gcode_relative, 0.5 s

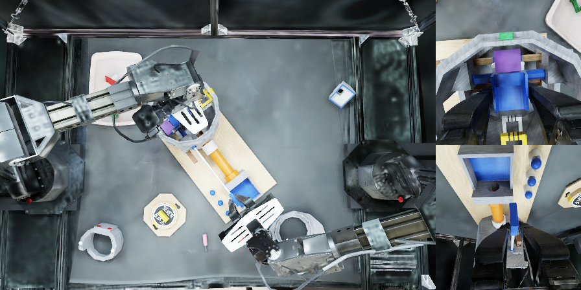R -58 -49 123, 41 29 -87, -61 80 -2, 10. L 150 89 123, -16 21 -96, 80 60 0, 40. Camera 7 6 846, 10 -2 -99, 0 -100 2

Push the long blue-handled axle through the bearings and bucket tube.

T1 G91 G1 X23.3 Y17.7 Z-0.5 A0.0 B0.0 C0.0 S0.0
T2 G91 G1 X0.0 Y0.0 Z0.0 A0.0 B0.0 C0.0 S0.0
